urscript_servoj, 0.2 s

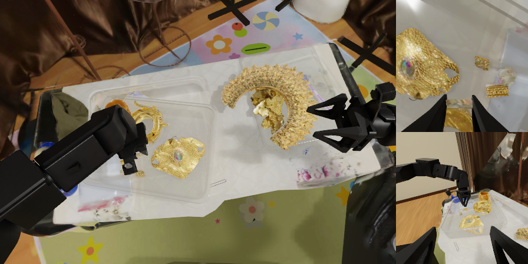R joints -76 46 84 -69 -94 66 5, 602 -133 257, 3 100 4, 98 -2 -20, 65. L joints 90 -46 -103 84 -60 -51 69, 592 293 82, -11 -16 -98, -31 94 -12, 29. Torso joints 300. Base. Camera 351 79 735, 43 7 -90, 3 -100 -6
servoj([-1.3344, 0.8047, 1.4740, -1.2072, -1.6419, 1.1460, 0.0860]) # right
rq_move(90) # right
servoj([1.5745, -0.8097, -1.8001, 1.4708, -1.0529, -0.8911, 1.1975]) # left
rq_move(181) # left
set_torso([0.300])
set_base([0.000, 0.000, 0.0000])

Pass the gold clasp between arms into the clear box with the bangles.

rq_move(89) # right
servoj([1.5765, -0.8097, -1.8109, 1.4708, -1.0658, -0.9015, 1.1965]) # left
rq_move(216) # left
set_base([0.000, 0.000, -0.0002])
